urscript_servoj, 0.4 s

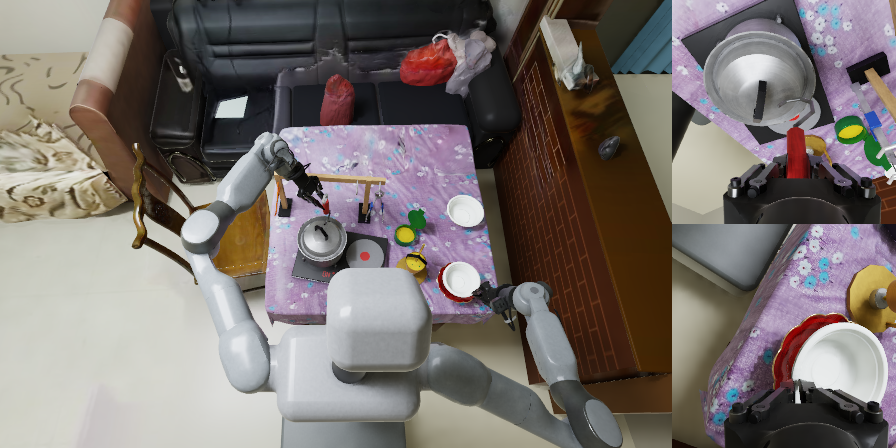R joints 48 -27 -98 108 -26 31 -49, 303 -477 103, 31 20 -93, 79 48 37, 8. L joints -35 -63 73 -53 135 12 -86, 561 65 309, -26 -53 -81, 86 -51 6, 23. Camera -101 24 1463, 46 0 -89, 0 -100 0
servoj([0.8301, -0.4728, -1.7161, 1.8855, -0.4546, 0.5451, -0.8573]) # right
rq_move(232) # right
servoj([-0.6029, -1.0915, 1.2777, -0.9332, 2.3587, 0.2076, -1.5084]) # left
rq_move(191) # left

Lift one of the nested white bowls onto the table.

servoj([0.7758, -0.4902, -1.5870, 1.9282, -0.3731, 0.5623, -0.9388]) # right
rq_move(255) # right
rq_move(255) # left
